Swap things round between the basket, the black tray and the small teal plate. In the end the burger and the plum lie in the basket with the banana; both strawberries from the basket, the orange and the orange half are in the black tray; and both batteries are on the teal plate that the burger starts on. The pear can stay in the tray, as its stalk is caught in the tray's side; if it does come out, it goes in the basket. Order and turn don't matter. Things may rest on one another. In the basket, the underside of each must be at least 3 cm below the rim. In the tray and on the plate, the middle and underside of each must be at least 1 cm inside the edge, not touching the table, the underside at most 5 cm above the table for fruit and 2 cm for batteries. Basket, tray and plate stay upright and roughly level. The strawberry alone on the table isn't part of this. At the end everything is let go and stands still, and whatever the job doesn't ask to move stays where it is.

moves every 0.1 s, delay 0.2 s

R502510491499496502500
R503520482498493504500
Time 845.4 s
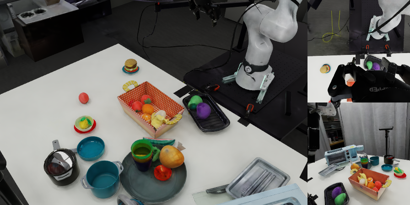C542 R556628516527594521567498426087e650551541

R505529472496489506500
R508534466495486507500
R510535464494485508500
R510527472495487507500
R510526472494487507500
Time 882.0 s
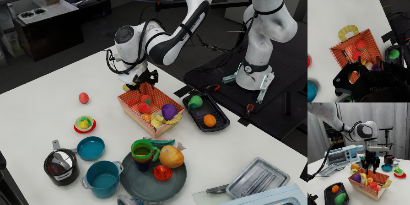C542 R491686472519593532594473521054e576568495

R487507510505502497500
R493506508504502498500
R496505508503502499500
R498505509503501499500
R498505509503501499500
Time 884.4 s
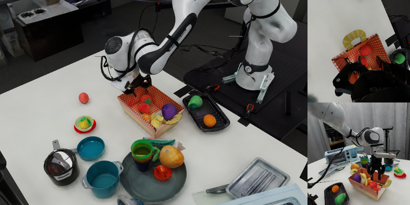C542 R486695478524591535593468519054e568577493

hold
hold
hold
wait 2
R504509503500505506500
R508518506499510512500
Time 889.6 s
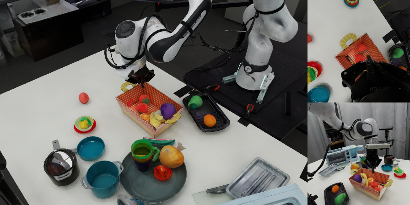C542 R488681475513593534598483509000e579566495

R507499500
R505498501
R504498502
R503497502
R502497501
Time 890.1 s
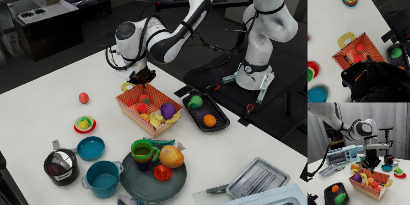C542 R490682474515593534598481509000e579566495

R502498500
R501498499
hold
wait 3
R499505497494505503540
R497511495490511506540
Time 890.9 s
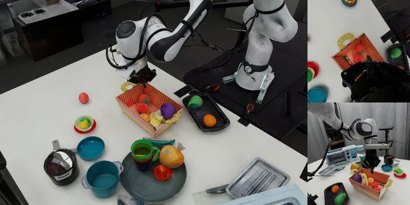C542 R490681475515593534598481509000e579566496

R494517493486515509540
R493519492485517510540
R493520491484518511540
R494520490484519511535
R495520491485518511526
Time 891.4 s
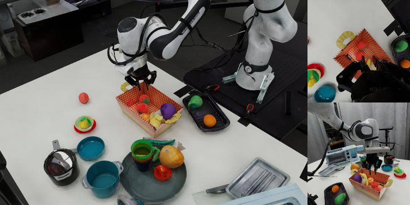C542 R489685473513597520599487498036e579564498

R496519492486517510516
R497526494490512507507
R498533495494508505500
R497541496497505503500
R495548496498503503500
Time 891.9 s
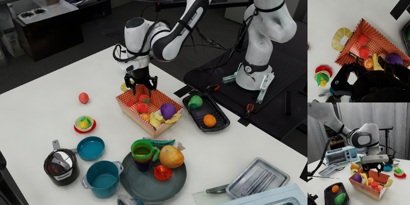C542 R488693471506600502598495481067e579564501

R493547497499502502500
R492543498
R491536498
R490531498499501503500
R489525497499501503500
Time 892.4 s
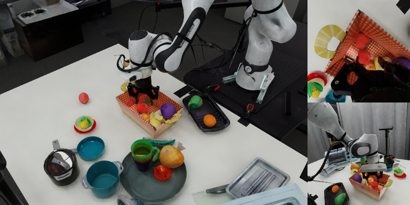C542 R490706470505600501598495479067e575568499

R489521497499501502500
R489516498
R488511498
R487509498499501503500
R487508497499501503500
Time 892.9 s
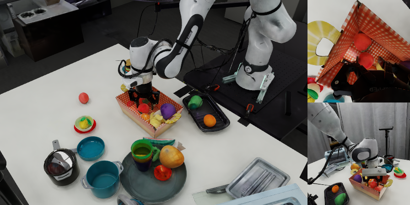C542 R490712471505600501598495478067e572570498

R488508497499501502460
R489508497499501502460
R489508497499501502460
R489508497499501502460
R489508498499501502460
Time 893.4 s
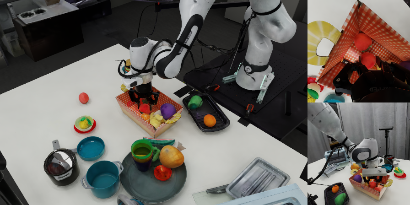C542 R490712470505600500598496478051e572570498

R489508498499501502460
R490508498499501502460
R490509498
R490509498
R491509498
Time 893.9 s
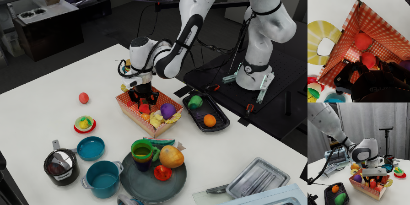C542 R490712470504600500597496478048e572570498

R491509499
R495501500500500500490
R498494502501500498490
R498480502
R499466502
R500450502
R503440503
R506434505
R509432506
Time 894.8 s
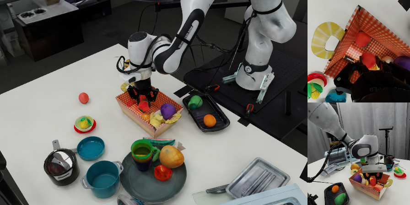C542 R489705469505600499597495478048e575567500

R505443507502500502490
R501454507502501503490
R502474508502501502490
R503488508
R504498508
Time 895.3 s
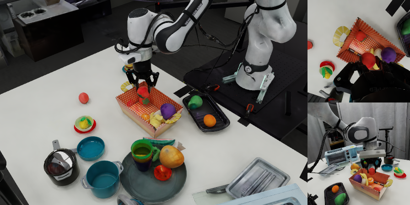C542 R489683468503600497597496478048e584559504

R504501508503500500490
R503501508
R502500507
R501499507
R501499507
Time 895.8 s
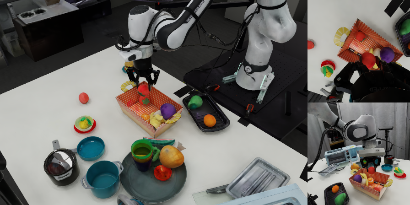C542 R489681468503600497597496478048e586558505

R501499507
R501499505
R502498504
R502498504
R502498504
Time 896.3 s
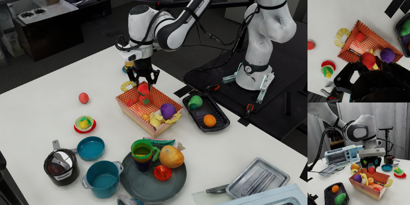C542 R489681469503600498598497478048e586558505

R502498504
R502498504
R502498503
R502499501
hold
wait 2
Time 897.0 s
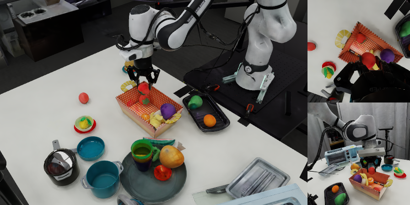C542 R489681470502600499597498478048e587558505

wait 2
R512502501500505500490
R524505502500509500490
R537507503500513501490
R544508504500515503490
R548507505499516504490
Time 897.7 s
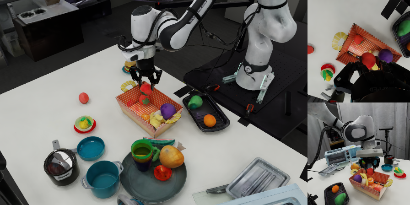C542 R493682471504600500596496472048e588557505

R535504504499512504490
R535503505499512504490
R536504505499514504490
R541506505499516504490
R532504503499512504490
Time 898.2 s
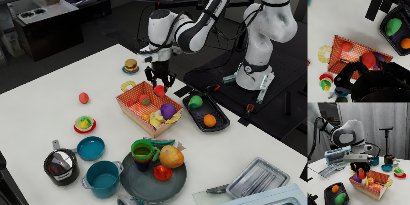C542 R508685472503600500590498456048e597552508

R533503503499512504490
R535503504499514505490
R541505504499516505490
R531503503499511504490
R533502502498512504490
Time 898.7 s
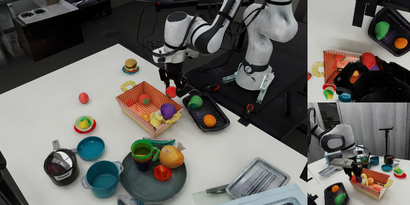C542 R522689474501600501580500440048e605549512

R534502502498513504490
R540504502498516505490
R531502501499512504490
R533502501499512504490
R535502501498513504490
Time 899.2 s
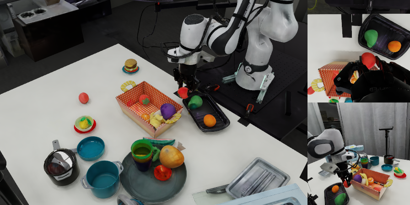C542 R537692476499600501569502427048e613547516

R540503501498515505490
R530501500499511504490
R531502501499513505490
R532504502499515505490
R534506503499516505490
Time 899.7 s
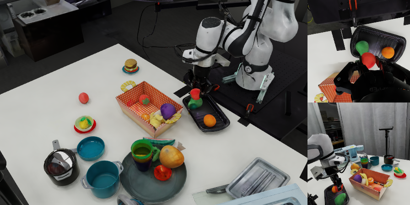C542 R551695478498600502556503417048e620546519

R530517504499513505490
R523525504499511504490
R514526504499508504490
R505529502499505502490
R497529499498503501490
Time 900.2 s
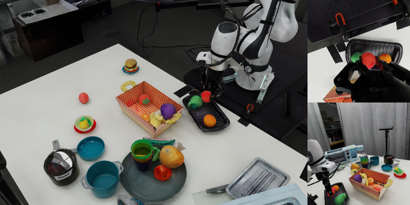C542 R564700479494600503541505409048e624546519

R496529498
R496527497
R495523495
R492519492
R490516490
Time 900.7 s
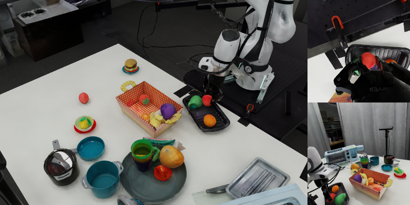C542 R566708482492600504539506408048e614547514

R490512489
R491512491
R492512492498501498490
R493512494
R493510492
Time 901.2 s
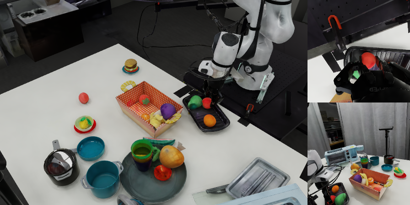C542 R567712482493600504538507408048e605549513

R492508492
R492505491
R492504490
R493504490498500499514
R493504490498500499512
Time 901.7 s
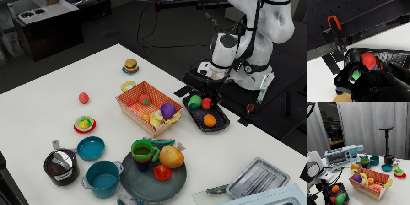C542 R567714482494600505538507408048e602550512

R493504490498500499512
R493504490498500499505
R493504490
R494503491
R496503493
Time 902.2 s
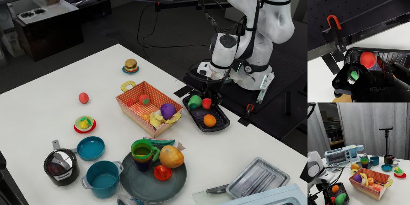C542 R566714482494600504537506407060e601550512

R498502495
R498501496
R498500496
R498500496
R498500497
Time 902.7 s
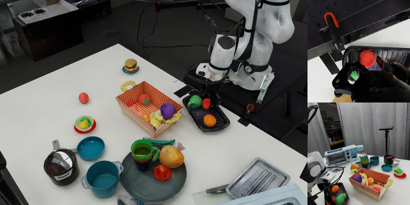C542 R565715481494600504537506407059e600550511

R498500497
R498500497
R498500497
R498500497
R498500497
R499500498
hold
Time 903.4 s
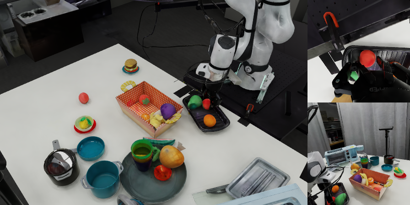C542 R565715480494600504537505407059e600551511

hold
hold
hold
R502486502
R506472503501500498500
R502462504501496497500e577482510
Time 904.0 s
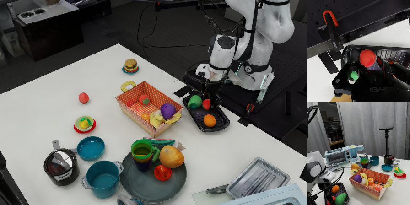C542 R565715480495600503538505408059e600550511

R499453508502491497500e585481519
R491450509502483496500e576483523
R483450505501477494500e560487524
R476455502499474492500
R470462500498474491500
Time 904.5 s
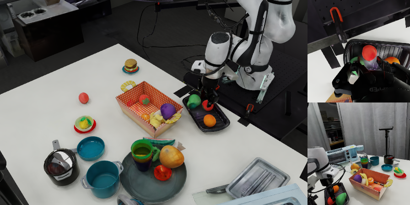C542 R561708479499600503544503410059e610548511

R469470499499474490500
R469475498499475489500
R469477497500475488500
R468479496500475488500
R466482496500475488500
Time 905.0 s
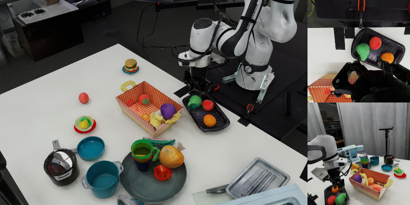C542 R549696480507600502571497430059e616546516

R465484496500476488500
R464486497500476487500
R463488497501476487500
R461491498501476488494
R459493499501476488494
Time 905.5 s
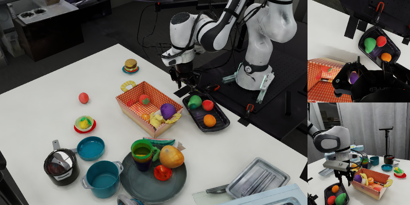C542 R536689479517598505589487456059e608548513

R458496501501476488500
R457498503502475488500
R455500505502475488500
R454502506503475489500
R453503506503475489500
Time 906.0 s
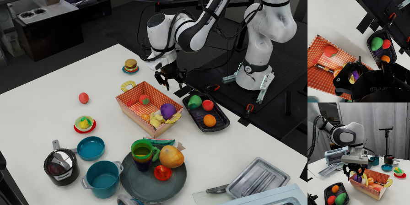C542 R522686476526596510596475487053e595553508

R453504506503475489500
R452504505503475489500
R452503504503475490500
R452503504503475490500
R452502504503475490500
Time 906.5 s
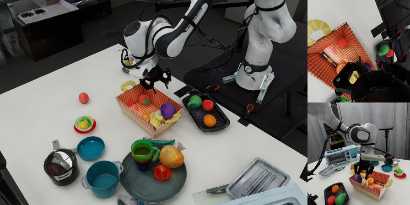C542 R507689476533593518592464518053e580563502

R452502504503475490500
R451502504503476490500
R456505505504476490500
R460508506504476490500
R472517510504483493500
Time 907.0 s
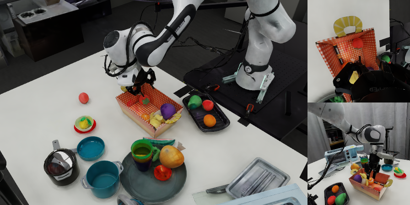C542 R492691476535589528576455546053e568576497

R482521513504490496500
R490519515504496498500
R495514515504498499500
R497510512503499501500
R497507510503499502500
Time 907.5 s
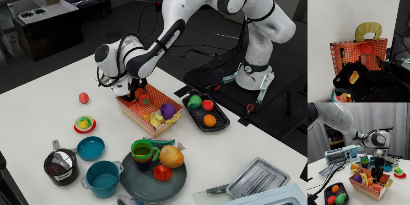C542 R486700479537586535563449558053e560587495

R497504508503499502500
R499503508503499502500
R500503509503499502500
R501504509503499502500
R502504510503499502500
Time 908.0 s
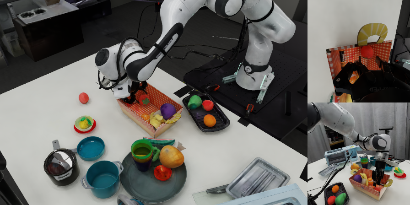C542 R486704480538586535563449558053e559589495

R502504510503499502500
R501502509503499502500
R500500508503499502500
R499497507503499502500
R498496507503499502500
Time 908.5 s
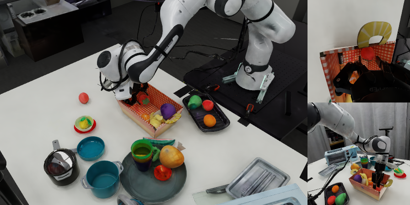C542 R487707482538586535563449558053e559589496

R498495506503499502500
R498495506503499502500
R498495506503499502500
R498495506503499502500
R498495507503499502500
R498496505503499502500
R500496503
R500496502
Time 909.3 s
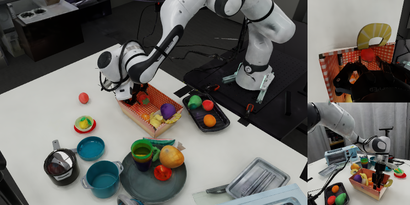C542 R487707483537586536562448559053e559589496

R501496502
R501496502
R501496502
R501496502
R501496502
R501496501
R502496501
R502497500
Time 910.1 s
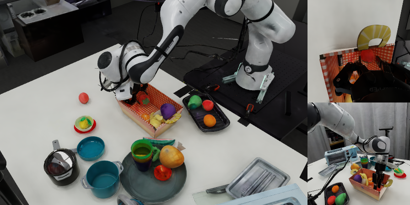C542 R487707483536585538562448559053e559589496

R502497500
R501498500
R501498500
R501498500
R501498500
R501498500
R501498500
R501498500
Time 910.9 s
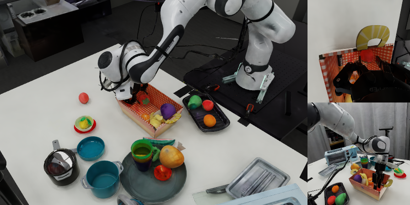C542 R487707483536585538563448558053e559589496

hold
hold
hold
hold
hold
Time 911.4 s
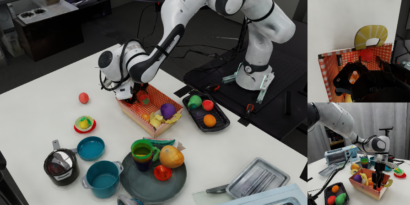C542 R487706483536585538563448558053e559588496

R501504500500500500506
R501507501500500500506
R502510502
R503512504
R502510503
R502510504
